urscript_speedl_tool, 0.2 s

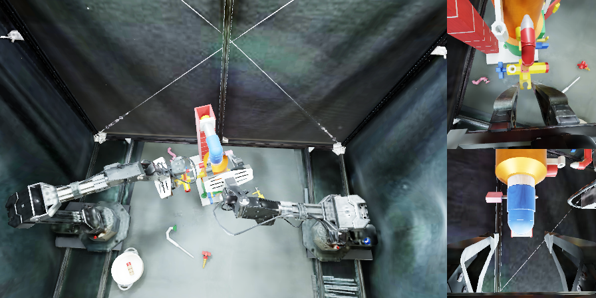R 21 825 370, -26 48 84, -96 0 -29, 61. L -144 1039 364, 47 87 14, 28 0 -96, 24. Camera 1226, 4 90 44, 100 -4 0

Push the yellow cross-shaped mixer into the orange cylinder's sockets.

speedl(in_tool([-0.001, 0.000, -0.001, 0.00, 0.00, 0.00]), a=5) # right
rq_move(0) # right
speedl(in_tool([0.001, -0.001, 0.001, 0.00, 0.00, 0.00]), a=5) # left
rq_move(255) # left
